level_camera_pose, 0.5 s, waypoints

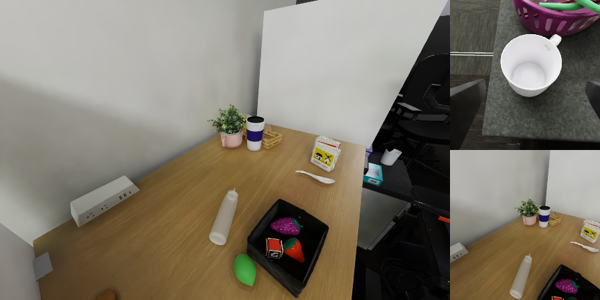R 345 533 -155, -38 77 -51, -81 -1 59, 86. Camera 652, -2 53 85, 100 4 0
R586633211462577449419499559086

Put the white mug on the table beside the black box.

R585637209462577449419499559086
